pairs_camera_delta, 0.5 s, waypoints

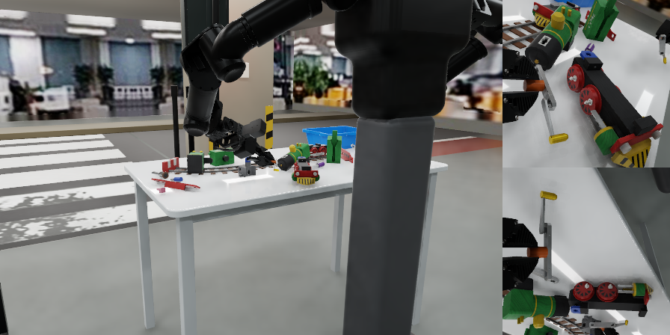R 411 -81 1386, -70 70 13, -71 -69 -15, 12. L 68 -23 1316, 68 41 61, -11 88 -46, 13. Camera 344, 0 -97 -23

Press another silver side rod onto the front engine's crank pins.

R: position x=-19 y=+3 z=-14 rotation rx=-11.6 ry=+12.2 rz=+2.5 grip=-12 | L: position x=+28 y=+13 z=+13 rotation rx=-4.1 ry=+0.1 rz=-6.1 grip=-13
